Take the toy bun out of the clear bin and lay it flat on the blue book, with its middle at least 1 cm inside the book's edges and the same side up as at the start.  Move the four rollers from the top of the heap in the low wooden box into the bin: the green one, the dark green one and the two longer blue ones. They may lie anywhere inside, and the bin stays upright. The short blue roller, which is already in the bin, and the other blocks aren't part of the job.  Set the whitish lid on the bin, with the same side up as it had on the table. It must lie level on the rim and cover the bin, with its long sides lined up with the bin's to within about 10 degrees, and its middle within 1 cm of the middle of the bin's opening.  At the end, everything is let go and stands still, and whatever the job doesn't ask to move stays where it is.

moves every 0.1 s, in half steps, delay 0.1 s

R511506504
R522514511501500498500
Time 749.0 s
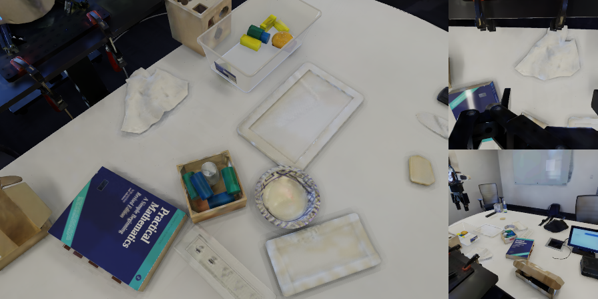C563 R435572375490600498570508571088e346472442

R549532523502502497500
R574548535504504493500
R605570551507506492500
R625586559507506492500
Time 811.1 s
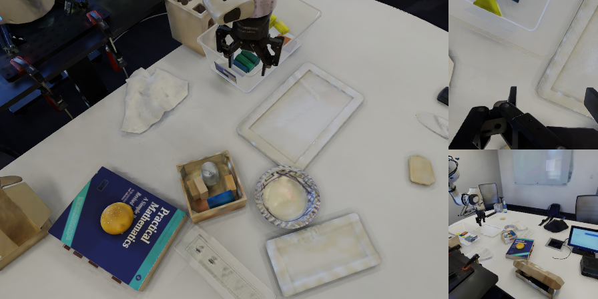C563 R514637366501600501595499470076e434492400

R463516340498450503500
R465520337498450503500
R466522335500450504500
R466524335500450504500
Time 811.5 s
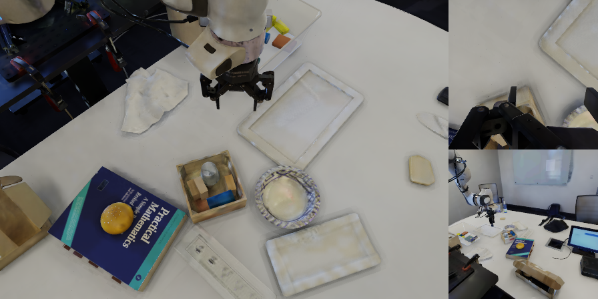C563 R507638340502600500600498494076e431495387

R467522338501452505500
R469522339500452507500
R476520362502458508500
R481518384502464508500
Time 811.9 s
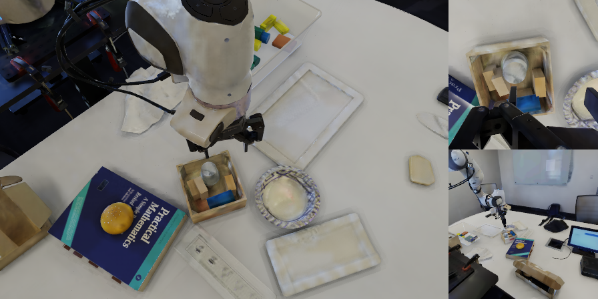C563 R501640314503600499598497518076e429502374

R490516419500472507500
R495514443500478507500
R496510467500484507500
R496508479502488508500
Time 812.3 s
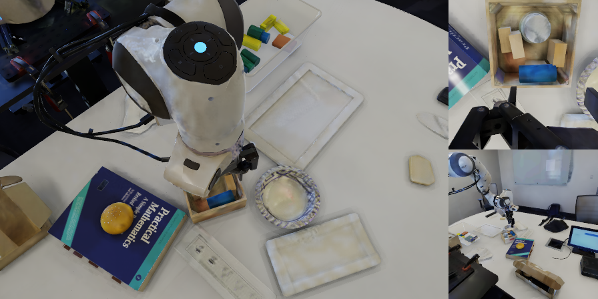C563 R499642299503600499595497531076e427508367

R496504491502492508500
R496502495502496508500
R494502499500498507500
R492500502500498507500
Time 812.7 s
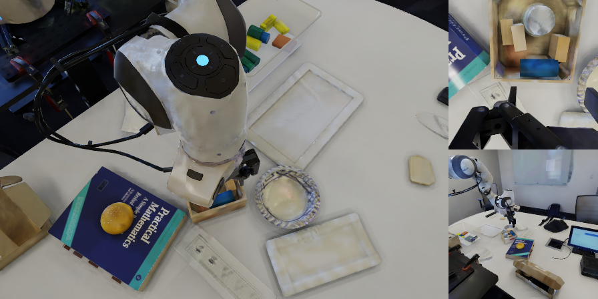C563 R500643297503600500594497534076e427510365

R491500504500498507500
R491500504500498507500
R492500502500498507500
R495500501
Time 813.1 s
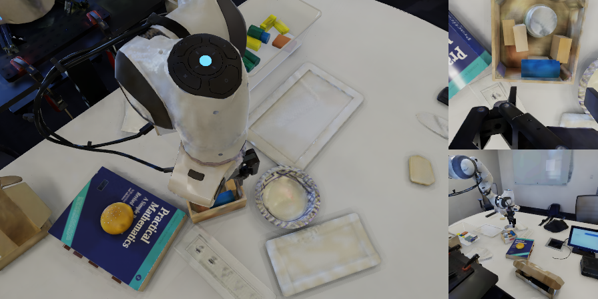C563 R499643297501600500593499536076e427510365

hold
hold
hold
hold
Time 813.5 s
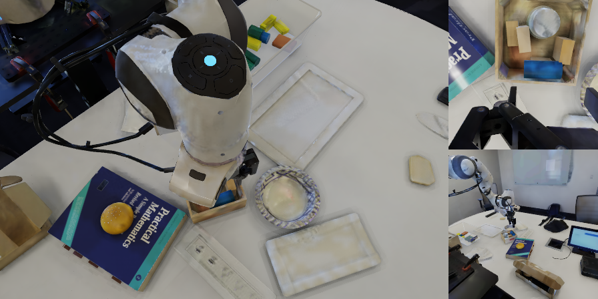C563 R499643297500600500593500536076e427511365

hold
hold
hold
R500520504500500500506
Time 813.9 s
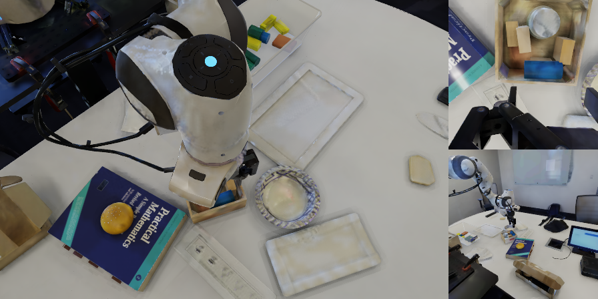C563 R499643297500600500594500535076e427511365

R496542507500500500506
R496564507
R498578503
R504570498
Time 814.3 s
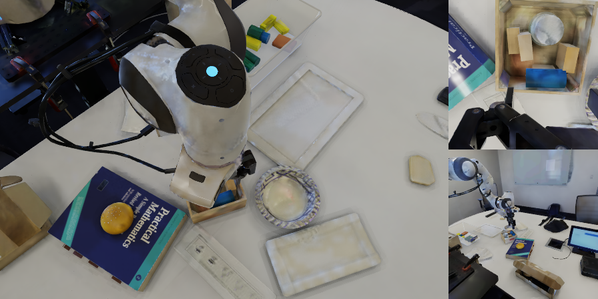C563 R497648299498600502594501535082e428513364

R507558492
R511544490495500497500
R512534488495500497500
R512530488495500497500
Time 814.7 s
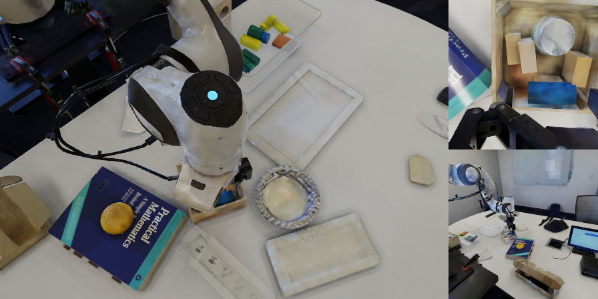C563 R497657300497600502594502535082e430519363

R509530489496500495500
R507528488494500494500
R507524488494500494500
R505516487496500495500
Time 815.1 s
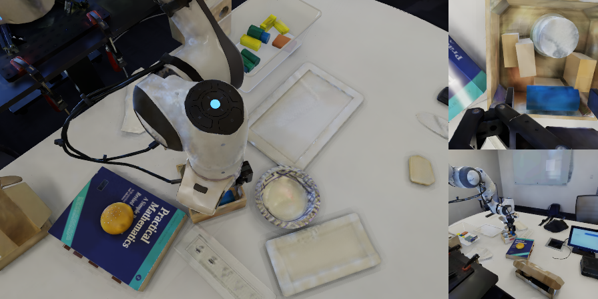C563 R497661300498600502594502535082e431522362

R505508487495500497500
R505504487495500497500
R504502489495500497500
R503500490495500497460
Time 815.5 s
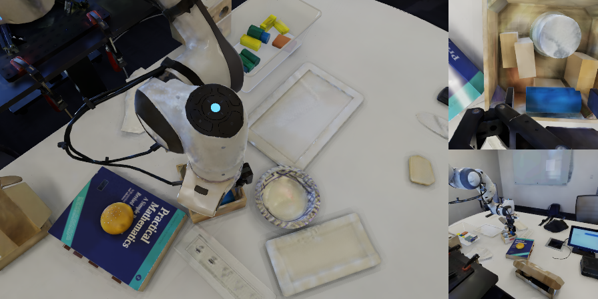C563 R497663300498600502594501535082e431524362

R503502490495500497460
R502502492497500498460
R499502495497500498460
R499502497498500499460
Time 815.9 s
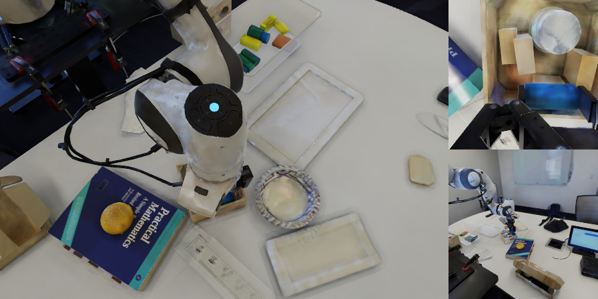C563 R498662299499600501594501535058e431524362

R497502501500500500460
R497502501500500500460
R497502501500500500460
R497502501
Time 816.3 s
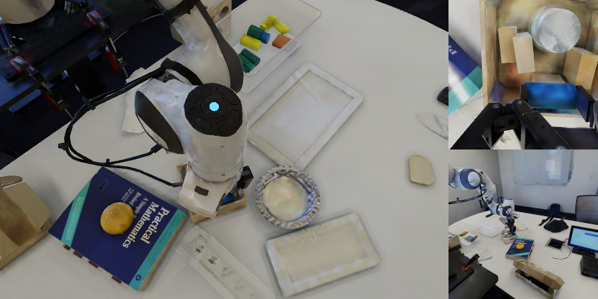C563 R498662299499600500594501535056e431524362

R496502502
R496502502
R496502502
R491490507
R486478512
R482464515
R479450520
R483422520
R489398519
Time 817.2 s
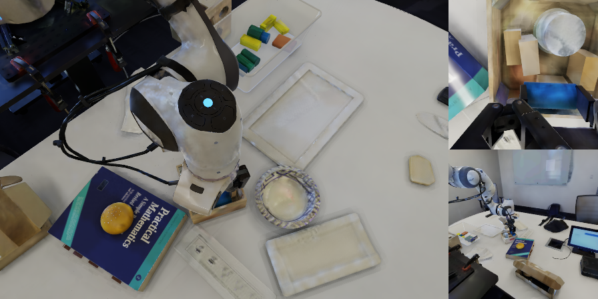C563 R497661299499600499594501535056e430521363

R491390518
R489392522
R486412524
R485428526507500504490
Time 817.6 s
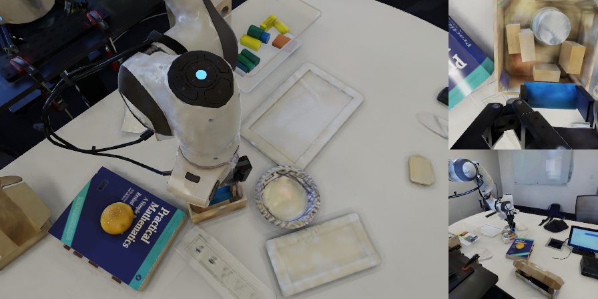C563 R497650298501600497594500535056e428513365

R485446526507500504490
R486458524507500504490
R487468522507500504490
R489472522507500504490
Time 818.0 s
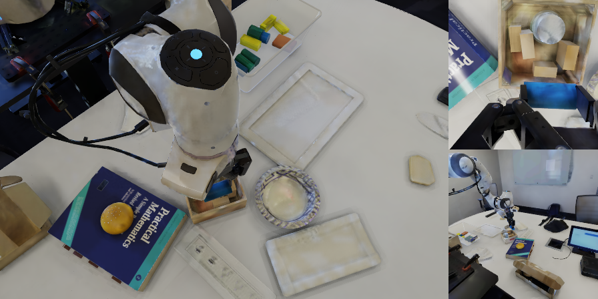C563 R496644299501600497594500535056e427508366

R490474520507500504490
R491474518505500503490
R495476516
R497482512
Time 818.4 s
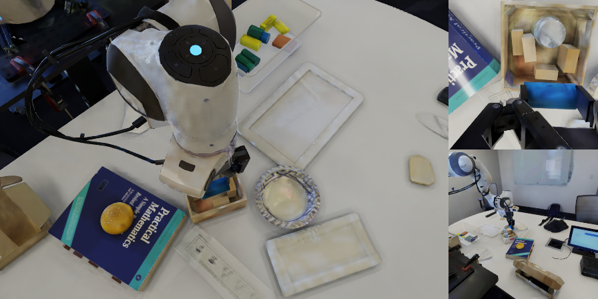C563 R495643300500600499594500535056e426507367

R499492509
R501500505
R502504501
R503506499
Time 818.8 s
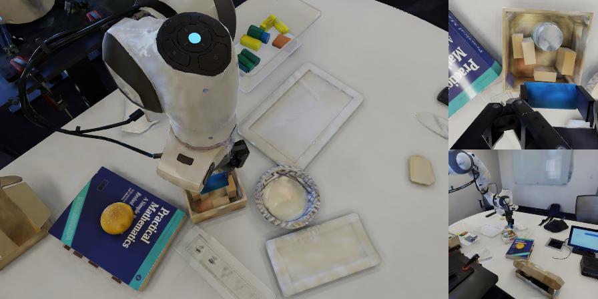C563 R495640302499600500594501535056e425505368

R504504498
R504504498
R505504496
R505504496
R503504495
R503504495
R503504495
R507502511500496500490
R514502527
R525498564500490500490
R531494596500486500490
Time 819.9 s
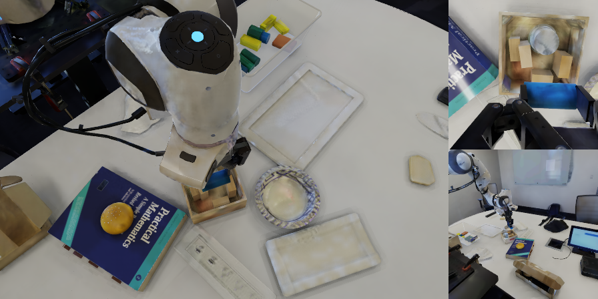C563 R496641304500600501594500535056e426505368

R539488633497482501490
R541478657496478500490
R540470671495478501490
R538466674495478501490
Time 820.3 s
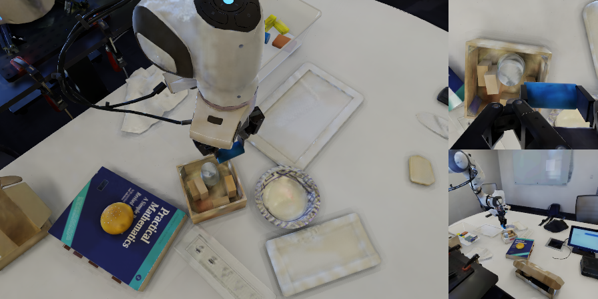C563 R506641326500600503589499546056e429501376

R534464672495478501490
R533466667493478500490
R532468664494478499490
R533472662494478499490
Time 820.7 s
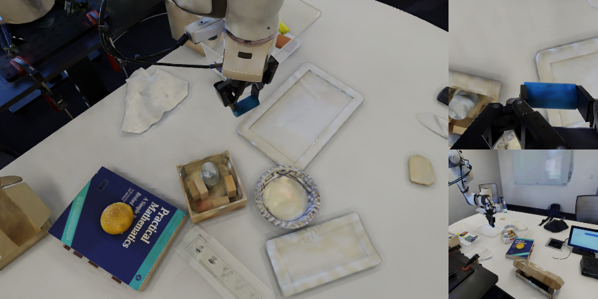C563 R514638354499600503583499556056e432496386

R533472662494478499490
R535474659494478499490
R537474660494476499490
R540476659494476499490
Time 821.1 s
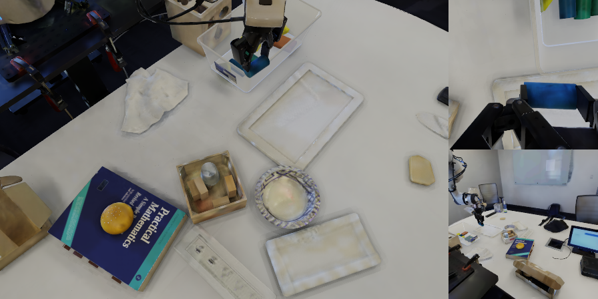C563 R521636378499600503576499565056e434494395

R533516639494480499490
R529556618496484500490
R521604566496490500490
R518644525496496500490
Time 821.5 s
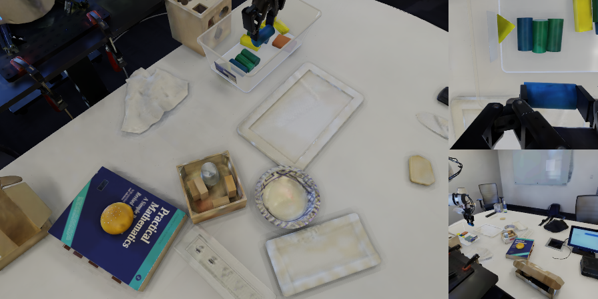C563 R525637401499600502569499573056e437495403

R517652494
R519646481495500497490
R520616482493500496490
R522588487493498496490
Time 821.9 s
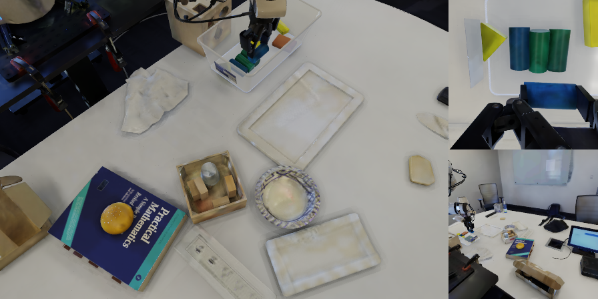C563 R524658404498600503568499573056e445507404

R520562493493498496490
R517546494493498496490
R516532493493498496490
R512526491493498496490
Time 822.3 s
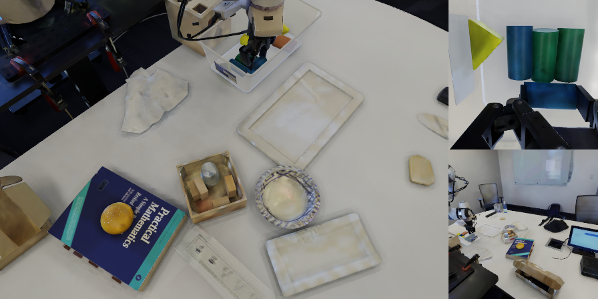C563 R525668404498600503568499573056e449516403

R512516491493500496515
R512510491493500496515
R512506491492500498515
R511504493492498498510
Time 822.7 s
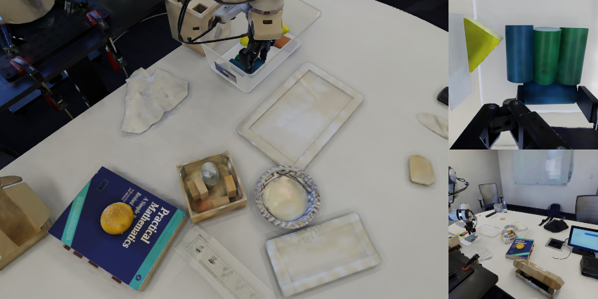C563 R525670404499600503568499573066e450517403

R510506492494498499500
R508506495
R505506496
R502504497
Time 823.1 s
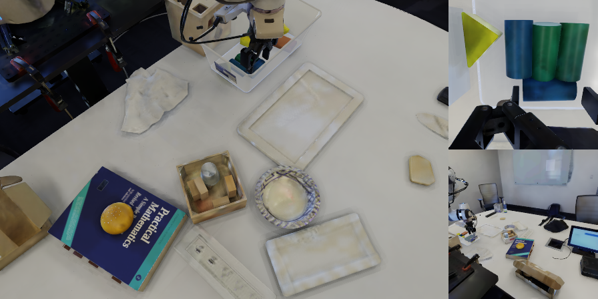C563 R526670403499600500568500574071e450518404

hold
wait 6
R499476502
R499454502
R499410502
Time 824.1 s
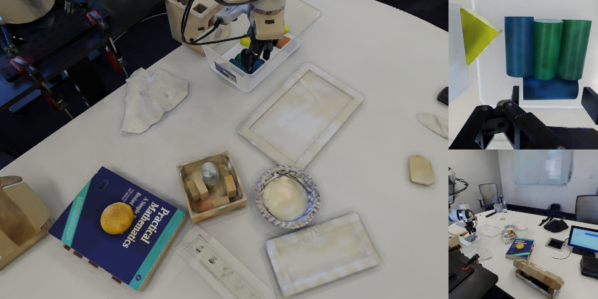C563 R527670402500600500568500574071e450518405

R495368501
R481332496
R471308490501500505500
R462326447503500507474
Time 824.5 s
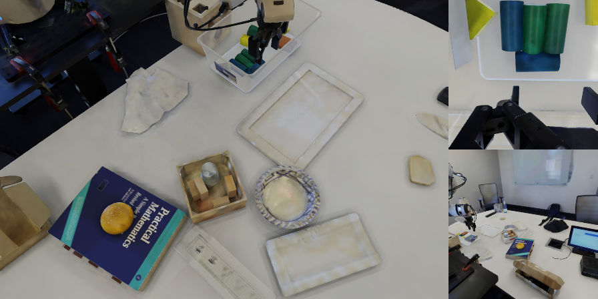C563 R532655401503600498568499574071e446509405

R456354406505500508474
R454414363507500509478
R458462342507498509487
R465498337508496507500
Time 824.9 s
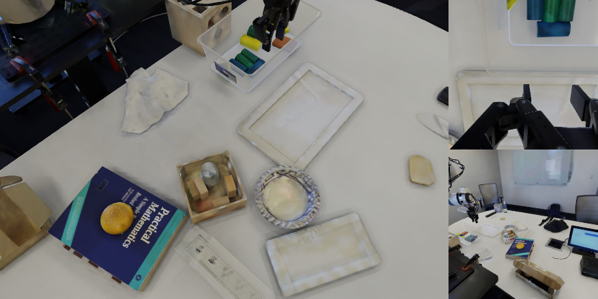C563 R531634385503600496569501572047e438497400

R477514339508496507500
R492518346509496505500
R502518349509496505500
R506518373509496505500
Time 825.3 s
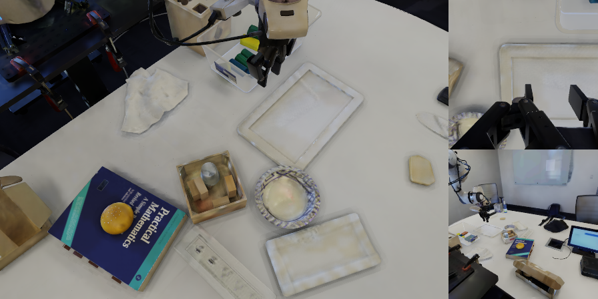C563 R527635358501600496569502572046e435499390

R507516395508496502500
R509514431508496502500
R508510456508496502500
R507506476510496503500
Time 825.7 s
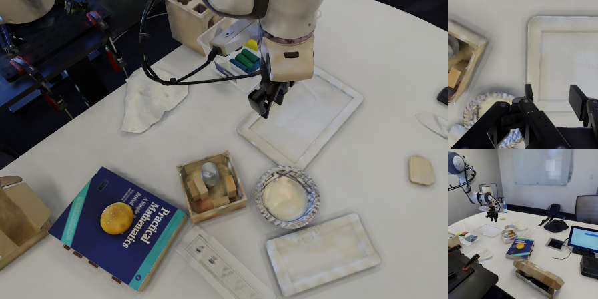C563 R527637340501600496569502572046e436504382

R505502487510496503500
R502500497508496502500
R499500502508496502500
R497500505508496502500
